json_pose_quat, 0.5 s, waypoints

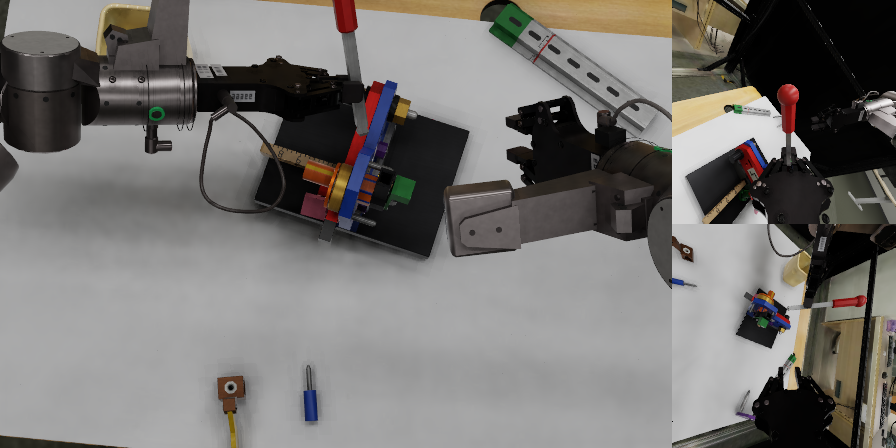R 413 -135 241, 42 40 -81, 83 18 52, 20. L 450 12 218, 19 -94 -27, -58 -33 74, 8. Camera 149 -7 1087, 20 2 -98, 10 -99 0
{"right": {"position": [0.413, -0.135, 0.241], "rotation": [0.054, 0.564, 0.767, 0.302], "gripper": 0.020}, "left": {"position": [0.450, 0.012, 0.218], "rotation": [0.544, 0.773, -0.195, 0.261], "gripper": 0.008}}

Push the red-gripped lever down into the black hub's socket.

{"right": {"position": [0.422, -0.073, 0.279], "rotation": [0.168, 0.323, 0.894, 0.263], "gripper": 0.024}, "left": {"rotation": [0.544, 0.773, -0.194, 0.261], "gripper": 0.000}}
